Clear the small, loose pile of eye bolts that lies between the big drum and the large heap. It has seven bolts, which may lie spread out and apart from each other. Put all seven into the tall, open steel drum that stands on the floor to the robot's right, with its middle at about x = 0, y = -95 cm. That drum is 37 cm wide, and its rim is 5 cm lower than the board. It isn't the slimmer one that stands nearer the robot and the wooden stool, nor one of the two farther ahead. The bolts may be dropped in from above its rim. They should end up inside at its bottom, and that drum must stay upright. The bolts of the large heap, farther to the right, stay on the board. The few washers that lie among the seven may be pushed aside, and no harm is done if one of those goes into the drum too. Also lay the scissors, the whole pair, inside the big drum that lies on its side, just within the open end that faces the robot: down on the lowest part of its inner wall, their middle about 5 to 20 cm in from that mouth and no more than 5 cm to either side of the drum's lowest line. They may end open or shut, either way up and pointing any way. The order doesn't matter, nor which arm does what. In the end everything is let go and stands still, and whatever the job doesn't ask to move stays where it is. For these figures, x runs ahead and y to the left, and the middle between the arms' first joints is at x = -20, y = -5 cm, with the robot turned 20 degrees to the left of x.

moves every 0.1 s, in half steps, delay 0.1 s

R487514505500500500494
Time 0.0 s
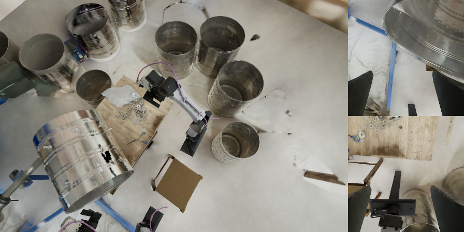C572 R481758360461590521546500589087 L395756207428555541550500587087

R472530511500500500494
R453552516500498500488
R440568517497498499491
R424586518497500497481
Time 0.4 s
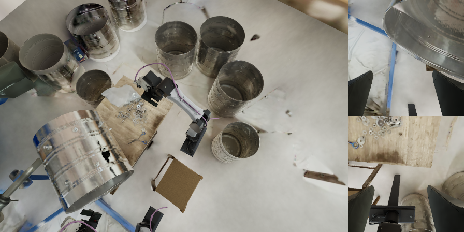C572 R475763363459589521545499589076 L395756207428555541550500587087

R413600518497502497486
R399612517497502497477
R394620515497502497484
R395620510497502497478
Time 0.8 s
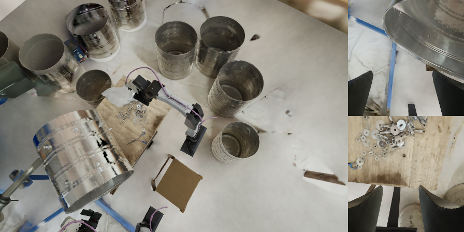C572 R458780367458589520543499590049 L395756207428555541550500587087

R398616507497502497486
R410602500497502497485
R419590495497502499492
R428570491498502501491
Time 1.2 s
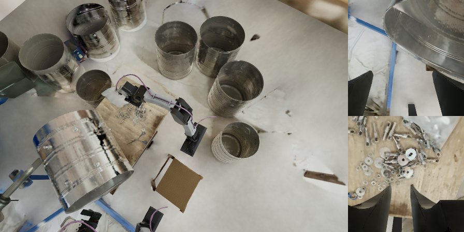C572 R441800369459589519541500591026 L395756207428556541550500587087

R434556491500500500495
R441542492501500502495
R440528495502500506500
R445516495503500507500
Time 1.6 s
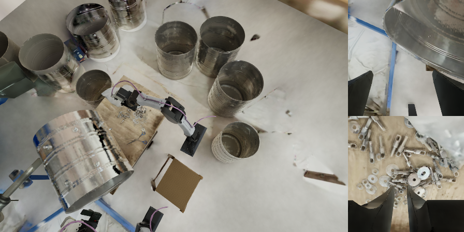C572 R433813366462591517540500592018 L395756207428556541550500587087

R448512494503498507500
R455508494503498507500
R459506494502498506500
R462502495502500506500
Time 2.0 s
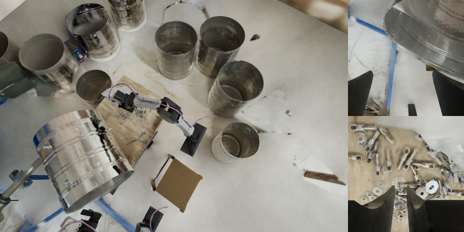C572 R428817365461591516538500593017 L395756207428556541550500587087

R463500497502500506500
R467500498503500507500
R470498499503500507500
R473498497502500506500
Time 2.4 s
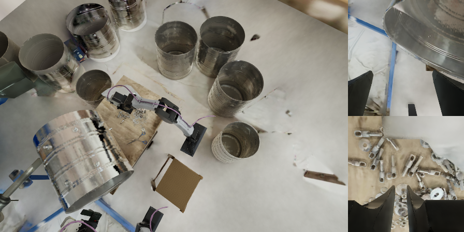C572 R425819364460590516537500593017 L395756207428556541550500587087

R477500496
R476498499
R477492500502502506500
R477486502503502507500
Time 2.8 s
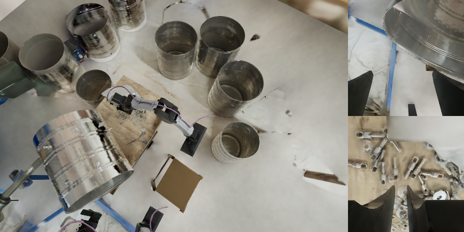C572 R424821363461591516536500593017 L395756207428556541550500587087

R477486502503502507500
R479486502500502506500
R479488502500502506500
R479488502500502506500
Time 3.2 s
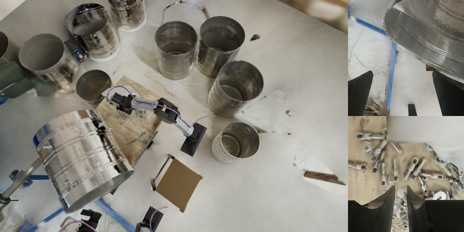C572 R424821364460590516536499593017 L395756207428556541550500587087

R481490501
R481490501
R481490501
R481490501
R485490499
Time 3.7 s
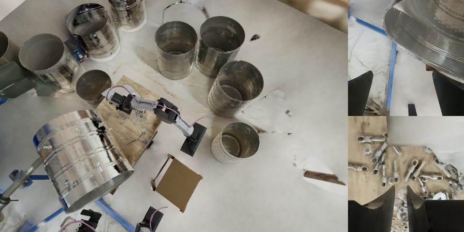C572 R423820364460590516537500593017 L395756207428556541550500587087

R491494499
R495498498
hold
hold
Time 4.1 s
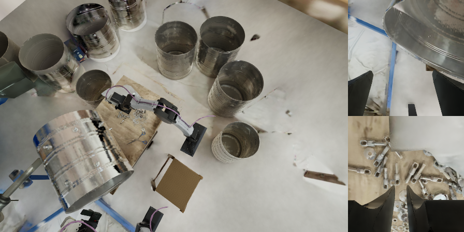C572 R422819364459589517537500593017 L395756207428556541550500587087

R497506497
R494512496
R493516494
R498514494
R500516494499498496500
R500518496
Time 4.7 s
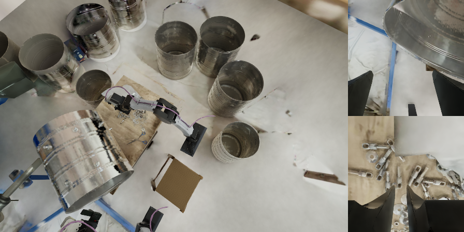C572 R420821363458589516537500593017 L395756207428556541550500587087

R500516496
R499508498
hold
hold
